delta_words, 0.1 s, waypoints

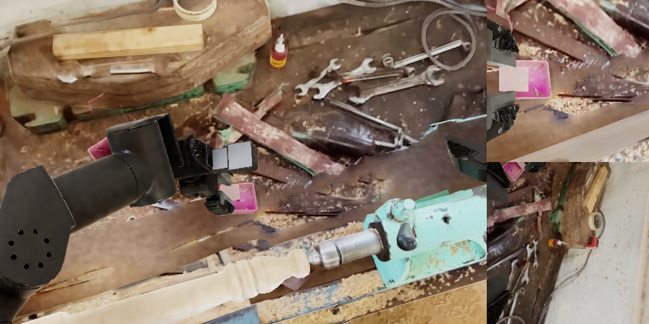R 327 748 336, -53 57 63, 77 2 64, 82. L -31 1053 310, 36 93 2, 5 0 -100, 31. Camera 1121, 0 94 33, 100 0 0

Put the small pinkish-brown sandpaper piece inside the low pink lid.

L right 7 down 11 near 2 tipaway 0 close 6
